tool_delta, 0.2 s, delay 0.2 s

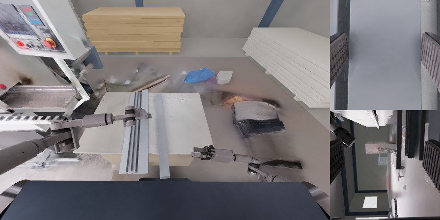R 171 648 239, -99 5 15, 5 100 1, 67. L -156 694 514, 4 88 47, 99 -10 10, 60. Base. Head 0 49. Camera 793, 0 76 65, 100 -1 0

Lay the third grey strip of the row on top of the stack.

R500500500500500500502 L483589507511500507460 B500500500
